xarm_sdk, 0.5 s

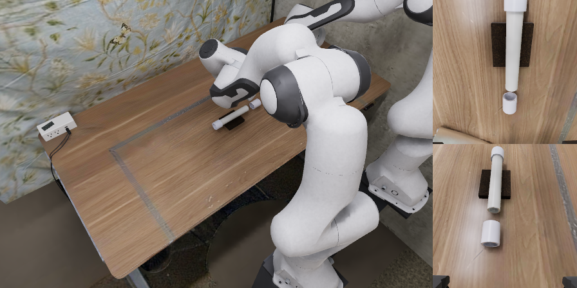R 602 -208 142, 2 49 -87, 100 0 3, 78. L 566 4 199, -1 -50 -87, 100 0 -1, 78. Camera -57 622 1035, 45 -37 -81, -63 -78 0
right.set_servo_cartesian([602.2, -207.9, 141.5, 178.3, -29.2, 90.7])
right.set_gripper_position(850)
left.set_servo_cartesian([566.2, 3.7, 198.7, -179.4, 29.8, 90.2])
left.set_gripper_position(850)

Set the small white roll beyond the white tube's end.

right.set_servo_cartesian([586.0, -207.0, 150.1, 180.1, -29.9, 89.9])
right.set_gripper_position(846)
